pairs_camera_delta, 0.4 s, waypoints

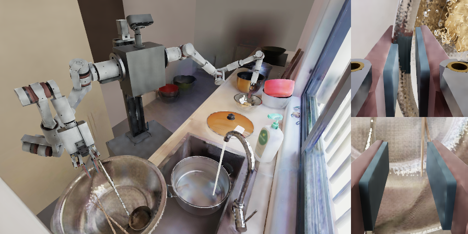R -304 200 626, 17 90 40, -74 38 -55, 25. L 604 -170 1396, -20 96 20, -42 10 -90, 9. Camera 713, 0 -83 -56

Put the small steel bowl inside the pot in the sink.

R: grip=+1 | L: position x=+0 y=-18 z=-12 rotation rx=-0.1 ry=+0.0 rz=-0.2 grip=-9
